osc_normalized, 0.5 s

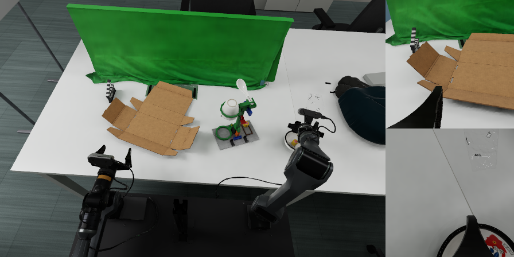R 388 -530 109, 61 -39 -69, -39 -91 16, 46. L 185 299 155, 97 0 -23, -2 -100 -8, 100. Camera -167 -20 934, 52 2 -85, 7 -100 2

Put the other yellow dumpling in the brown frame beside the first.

[-0.179, 0.122, -0.172, 0.319, 0.148, -0.175, 0.07, 0.000, 0.000, 0.000, 0.000, 0.000, 0.000, -1.00]
